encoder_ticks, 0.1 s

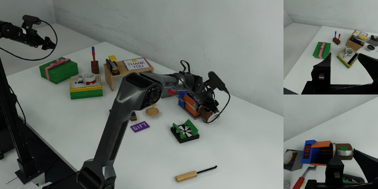R joints 0 122 -93 -6 23 30, 570 -297 98, 67 -2 -74, -30 -92 -25, 48. L joints 14 43 -43 0 38 -1, 250 360 261, 79 21 -57, 24 -97 -1, 82. Camera -274 -748 738, 60 59 -54, 70 -71 -1
2044,3435,988,1981,2308,2388,48,2211,2541,1564,2049,2475,2042,82

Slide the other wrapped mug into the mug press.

2055,3432,986,1970,2297,2417,4,2211,2541,1564,2049,2475,2042,82
